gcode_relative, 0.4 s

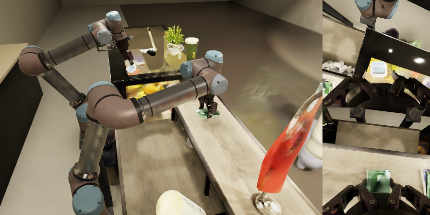R 610 -55 349, 0 0 -100, -6 100 0, 75. L 313 486 434, 24 7 -97, -27 96 0, 87. Camera 131 -857 1019, 24 78 -58, 96 -28 1

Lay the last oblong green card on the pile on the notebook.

T1 G91 G1 X12.0 Y80.5 Z5.5 A0.0 B0.0 C0.0 S34.1
T2 G91 G1 X0.0 Y0.0 Z0.0 A0.0 B0.0 C0.0 S87.6
